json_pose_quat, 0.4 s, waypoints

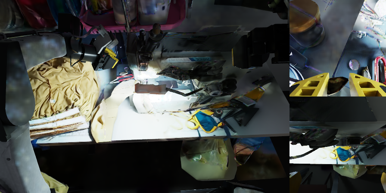R 277 -271 396, 48 0 -88, 1 -100 0, 94. L 502 79 165, 32 -74 -59, -93 -38 -3, 23. Camera 49 -2 649, 49 -5 -87, -6 -100 3
{"right": {"position": [0.277, -0.271, 0.396], "rotation": [0.001, -0.969, -0.004, -0.248], "gripper": 0.094}, "left": {"position": [0.502, 0.079, 0.165], "rotation": [0.240, 0.736, -0.505, 0.381], "gripper": 0.023}}

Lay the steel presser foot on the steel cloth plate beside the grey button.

{"right": {"rotation": [0.002, -0.969, -0.004, -0.248]}, "left": {"position": [0.505, 0.021, 0.141], "rotation": [0.270, 0.722, -0.511, 0.380], "gripper": 0.018}}
